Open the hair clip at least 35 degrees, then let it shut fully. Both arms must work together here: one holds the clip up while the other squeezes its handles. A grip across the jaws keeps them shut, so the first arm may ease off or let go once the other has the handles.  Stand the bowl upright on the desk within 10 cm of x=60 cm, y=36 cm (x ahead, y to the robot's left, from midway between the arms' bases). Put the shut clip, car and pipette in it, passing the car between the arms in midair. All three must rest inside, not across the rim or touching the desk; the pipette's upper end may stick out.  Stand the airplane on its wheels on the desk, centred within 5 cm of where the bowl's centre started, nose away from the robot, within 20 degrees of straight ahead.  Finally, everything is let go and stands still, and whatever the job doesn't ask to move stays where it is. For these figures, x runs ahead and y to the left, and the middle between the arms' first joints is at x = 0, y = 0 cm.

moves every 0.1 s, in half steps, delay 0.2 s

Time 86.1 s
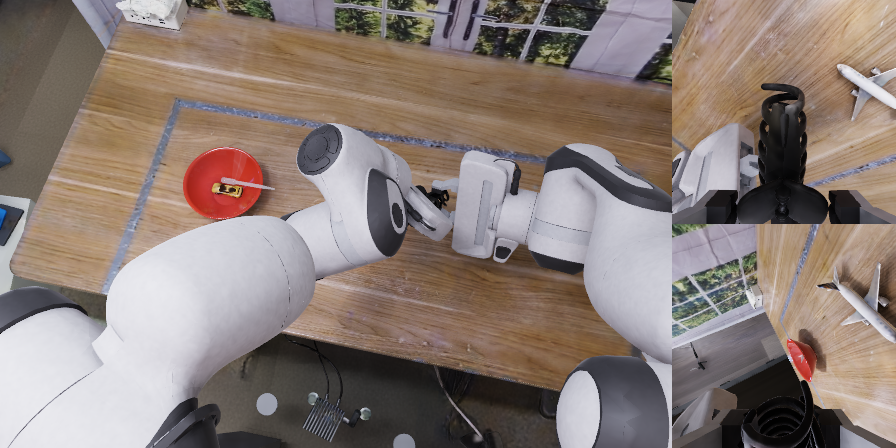C569 R540706343409525533507588453036e569604248 L534699339554583514443524579049e455596252

R494500502 L500504506502500501495
R490498501 L498504507502500501495
R490498501 L496504507501500502509
R490498501 L496504507
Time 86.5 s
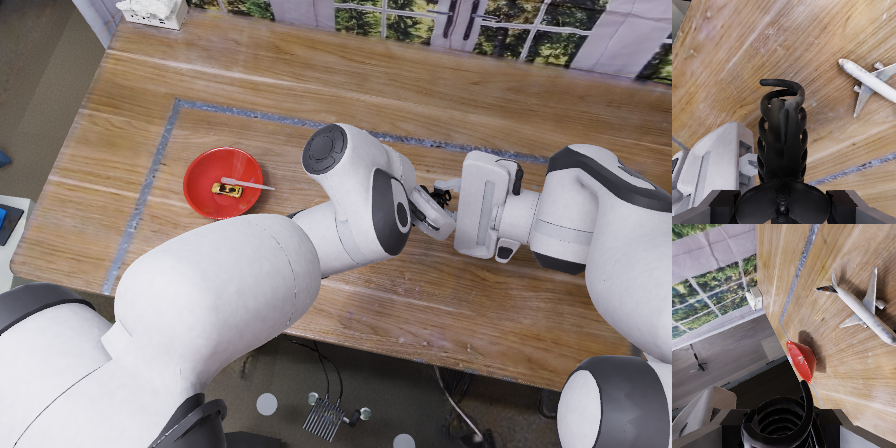C569 R541706344409525534507588453036e570604248 L536699340555583513444524579047e455597253

R490498501 L496504507
R490498501 L496504507
R490498501 L496504507
R490498501 L496504507
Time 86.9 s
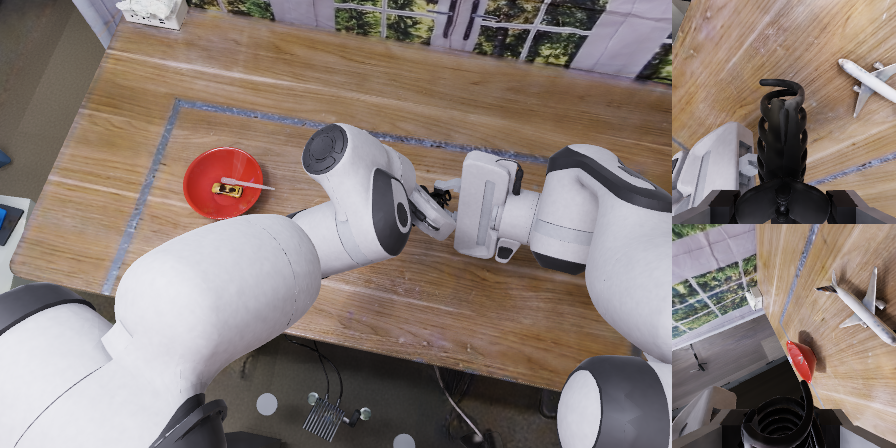C569 R541706344409525534507588453036e570604248 L536699340555583514444524579047e455597253

R490498501 L496504507
R490498501 L496504507
R490498501 L496504507
R490498501 L496504507
R490498501 L496504507
R490498501 L496504507
R490498501 L496504507
R490498501 L496504507
R490498501500498500540 L496504507500500500490
R490498501500498500540 L496504507
R492498502500500500533 L497504505500500500486
R501498504500502500511 L499504496
R509500504 L500498494
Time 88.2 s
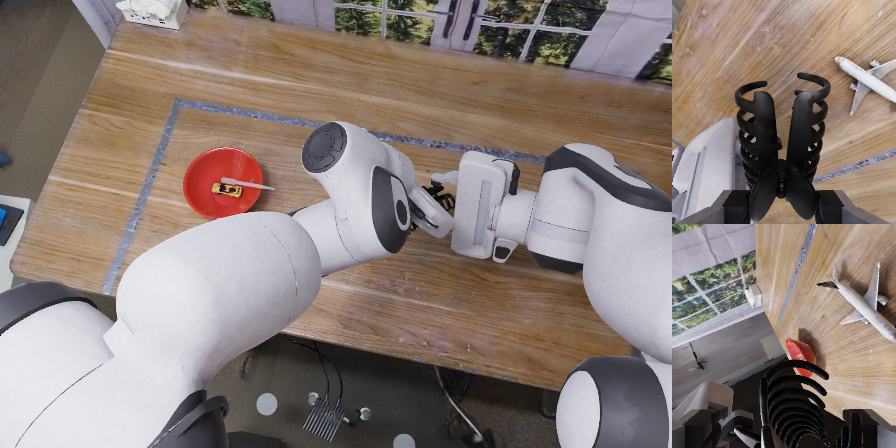C569 R539706343409525532508588453073e569604248 L535700341554583514444523580035e456597253

R511502503 L500492494
R511502503 L500490494500500500506
R516500500502502499500 L500490494
R518498499504500501500 L498492492
